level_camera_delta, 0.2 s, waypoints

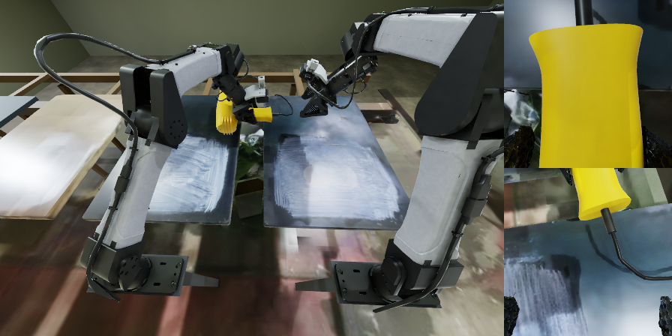R 167 327 487, -61 77 19, 23 -5 97, 94. L 1 400 537, 53 84 12, -3 16 -99, 69. Camera 453, -1 81 58, 100 2 0

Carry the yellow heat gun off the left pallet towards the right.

R479508500496489505500 L508522482491507498471
